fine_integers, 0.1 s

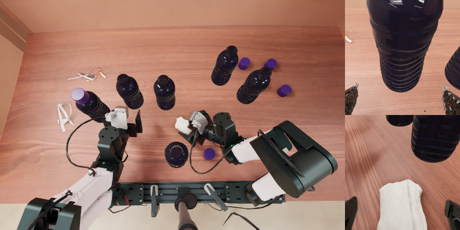R 260 -20 41, 44 75 -49, 86 -51 -1, 91. L 297 211 97, 92 -9 -39, -9 -100 0, 91. Camera 58 28 787, 31 1 -95, -2 -100 -2
25994,-2028,4139,-20459,-11499,-11888,9090,29677,21101,9714,25724,-1173,17075,9110

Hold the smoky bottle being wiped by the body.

26004,-2028,4149,-20458,-11499,-11896,9119,30040,21019,10337,25518,-1157,17319,9120
